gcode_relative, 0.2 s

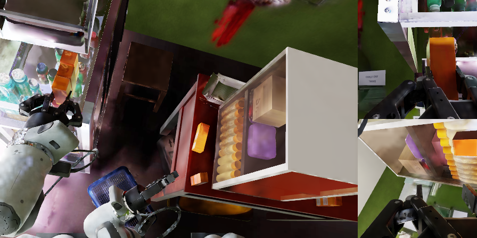R 261 -24 842, 47 -70 53, 34 -42 -84, 57. L 416 314 1041, 85 -12 -51, 14 99 0, 31. Camera 129 216 1751, 33 -26 -91, 1 -96 27

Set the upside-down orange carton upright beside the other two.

T1 G91 G1 X-15.6 Y-21.4 Z2.2 A3.3 B-1.0 C-3.4 S55.9
T2 G91 G1 X0.0 Y0.3 Z-1.5 A0.0 B0.0 C0.0 S0.4
